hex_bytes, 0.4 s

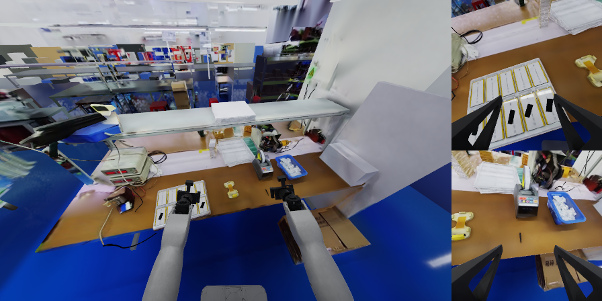R 341 727 448, 6 60 80, 99 -16 5, 89. L -230 757 429, -9 65 75, 99 14 0, 89. Base. Camera 949, 0 67 74, 100 0 0

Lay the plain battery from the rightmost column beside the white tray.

80080080080080080000F80080080080080080002387F8617DC
